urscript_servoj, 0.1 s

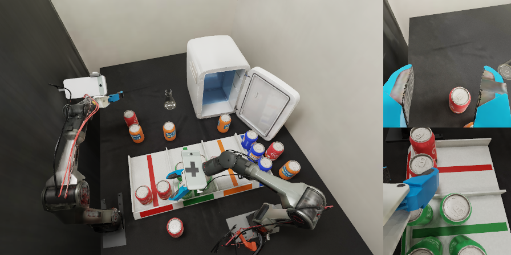R joints 29 77 -52 56 46 53, 115 62 140, -7 75 -65, 99 12 4, 79. L joints 78 85 -85 0 39 137, 508 354 301, 82 8 -57, 9 -100 -1, 74. Camera -131 -11 971, 56 -2 -83, -1 -100 2
servoj([0.5055, 1.3479, -0.8999, 0.9752, 0.8022, 0.9261]) # right
rq_move(33) # right
servoj([1.3610, 1.4904, -1.4811, 0.0020, 0.6822, 2.3909]) # left
rq_move(48) # left

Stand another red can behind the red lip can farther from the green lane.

servoj([0.6043, 1.2574, -0.8743, 0.7824, 0.8340, 1.1753]) # right
rq_move(6) # right
